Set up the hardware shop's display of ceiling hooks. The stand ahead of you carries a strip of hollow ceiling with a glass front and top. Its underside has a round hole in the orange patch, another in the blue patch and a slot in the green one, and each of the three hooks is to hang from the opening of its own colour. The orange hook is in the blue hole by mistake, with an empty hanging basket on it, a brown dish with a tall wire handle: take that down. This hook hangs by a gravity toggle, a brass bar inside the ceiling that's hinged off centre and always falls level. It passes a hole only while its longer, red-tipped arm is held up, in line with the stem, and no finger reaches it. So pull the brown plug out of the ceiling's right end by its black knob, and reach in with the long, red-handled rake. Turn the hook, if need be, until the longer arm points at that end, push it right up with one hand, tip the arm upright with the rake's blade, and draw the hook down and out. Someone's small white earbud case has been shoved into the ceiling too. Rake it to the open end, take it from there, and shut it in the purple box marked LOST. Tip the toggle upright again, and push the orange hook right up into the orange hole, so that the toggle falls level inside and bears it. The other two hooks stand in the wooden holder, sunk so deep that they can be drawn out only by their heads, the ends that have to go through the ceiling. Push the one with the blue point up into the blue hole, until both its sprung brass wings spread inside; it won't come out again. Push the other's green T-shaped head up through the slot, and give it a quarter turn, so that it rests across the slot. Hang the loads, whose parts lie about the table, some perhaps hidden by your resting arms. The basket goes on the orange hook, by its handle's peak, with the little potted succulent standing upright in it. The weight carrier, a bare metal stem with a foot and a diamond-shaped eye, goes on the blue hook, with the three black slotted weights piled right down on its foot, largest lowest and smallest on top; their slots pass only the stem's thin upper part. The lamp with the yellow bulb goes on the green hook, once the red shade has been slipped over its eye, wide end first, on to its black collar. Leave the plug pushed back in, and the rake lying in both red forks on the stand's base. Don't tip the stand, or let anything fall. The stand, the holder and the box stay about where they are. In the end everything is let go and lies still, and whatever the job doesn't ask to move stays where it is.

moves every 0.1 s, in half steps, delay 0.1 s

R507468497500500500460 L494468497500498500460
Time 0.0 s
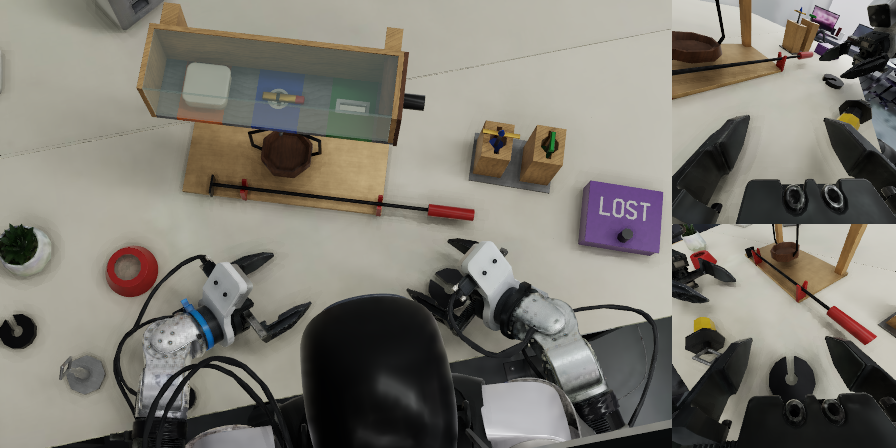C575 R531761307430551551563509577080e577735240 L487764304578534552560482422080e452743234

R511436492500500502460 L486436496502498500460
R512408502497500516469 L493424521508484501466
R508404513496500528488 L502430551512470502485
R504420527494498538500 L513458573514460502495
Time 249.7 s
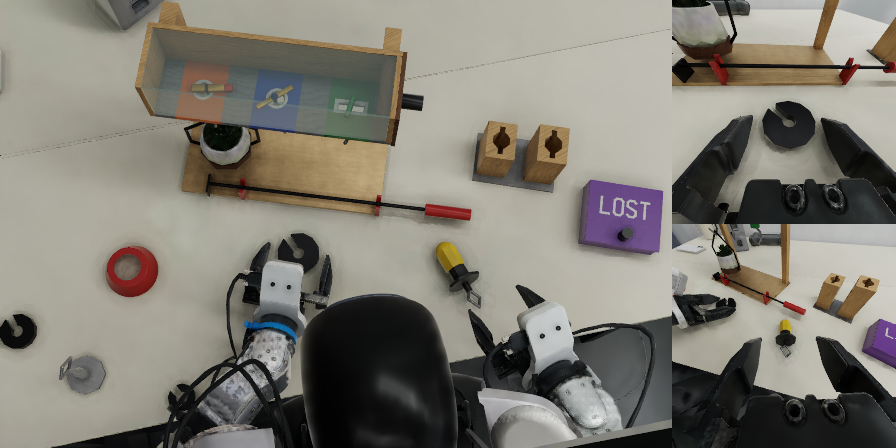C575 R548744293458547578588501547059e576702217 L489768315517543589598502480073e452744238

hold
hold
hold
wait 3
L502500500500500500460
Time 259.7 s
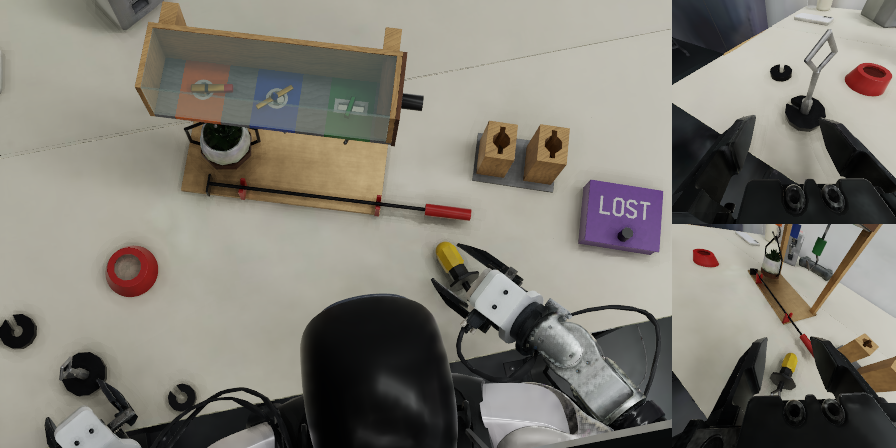C575 R534746305433540562554470578046e588715239 L419761266441546567578510562067e450709206

R480512521512476486500 L438496482489520504500
R474510526515470484500 L435498486486526502500
R468510535519462481500 L433498491484528499500
R468514533519462481500 L440498496486522498500
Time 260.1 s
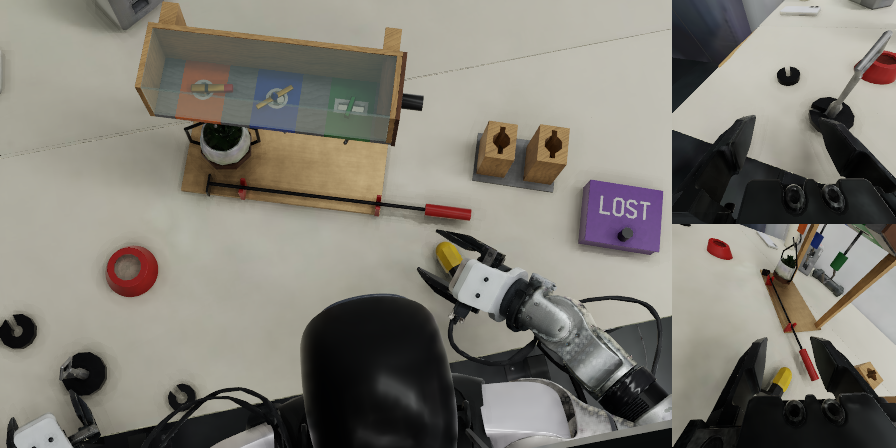C575 R529747309426541553537458583046e589719248 L410761264454550573588516545067e445704209

R471514530519464481500 L449500514489524492500
R473514528520464479500 L451502529492528489500
R480510525522464477500 L460502548496530485500
R484508524524464477500 L466504557497528481500
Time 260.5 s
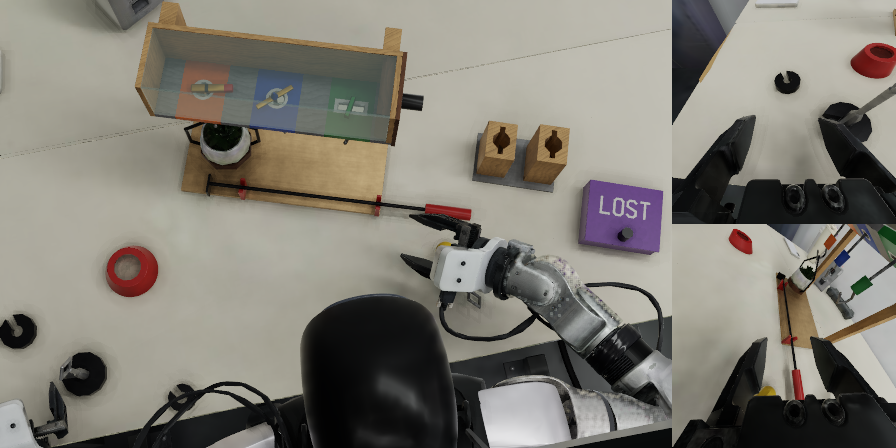C575 R523749314420544541512446583046e588722259 L404761270473555579596513524067e440705215

R491504519526466478500 L477508555497524479500
R494502515526468476500 L479508543497520481500
R500498510528468474500 L483508518496508489500
R507494509530470474500 L484504497495500495500
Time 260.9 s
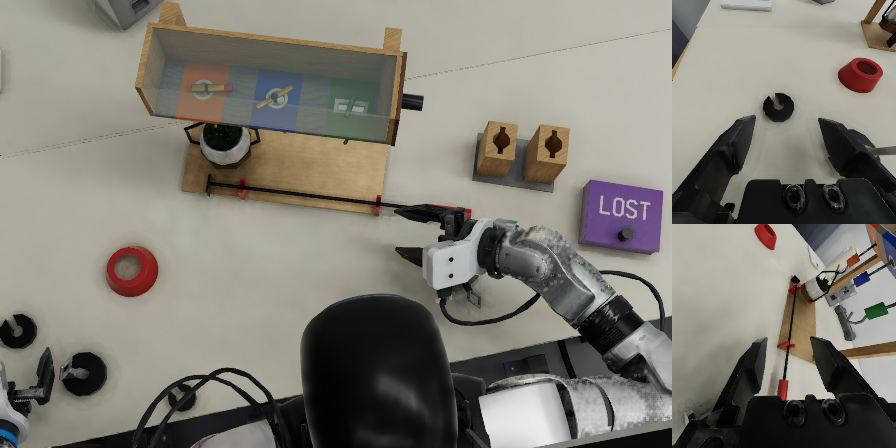C575 R520750315418550530488435575046e587723266 L402762282494556582600502507067e436710223

R511492506532470475500 L487500492
R513490506532470475500 L486494498
R513488506533470473500 L486494498
R513486506533472473500 L488492500
